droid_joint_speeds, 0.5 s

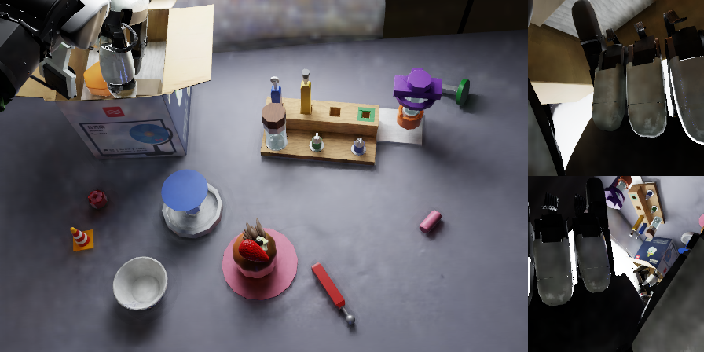R joints 24 -30 23 -43 -72 -54, 354 -277 245, 1 0 -100, -99 -15 -1, 93, tips 34 133 69, 38 10 77, 22 73 5, 37 71 -9, 48 71 -25. L joints 5 -81 108 16 35 48, 600 222 129, -19 -52 -83, 97 1 -23, 32, tips 45 -100 70, 44 -43 73, 22 -72 11, 34 -72 -3, 47 -70 -18. Camera 136 -7 712, 47 7 -88, 1 -100 -8

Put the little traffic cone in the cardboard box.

[0.00, 0.00, 0.00, 0.00, 0.00, 0.00, 0.00, 0.000, 0.000, 0.000, 0.000, 0.000, 0.000, 0.000, 0.000, 0.000, 0.000, 0.000, 0.000, 0.000, 0.000, 0.000, -0.16, -0.03, 0.07, -0.05, 0.11, 0.15, 0.53, 0.000, -0.005, 0.001, 0.000, 0.005, 0.001, 0.000, 0.000, 0.000, 0.000, 0.000, 0.000, 0.000, 0.000, 0.000]
